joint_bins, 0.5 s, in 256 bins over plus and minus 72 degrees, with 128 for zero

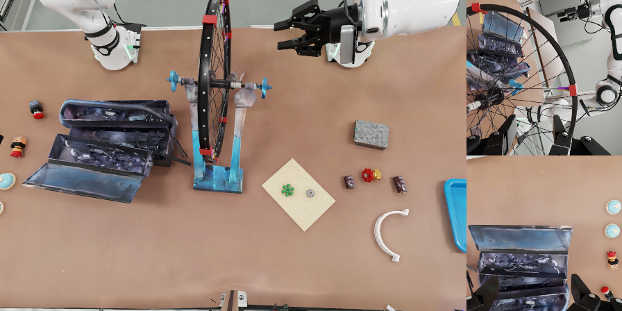R joints -1 5 -5 -84 3 92 2, 594 -568 470, 5 4 -100, -13 -99 -4, 88. L joints -17 -30 -8 -139 -83 112 28, 344 130 515, -6 -95 -30, -25 -28 93, 47. Camera 842 25 1062, -33 -2 -94, 0 100 -1

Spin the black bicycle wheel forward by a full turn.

128 128 128 128 128 128 128 255 116 132 121 122 93 128 152 111
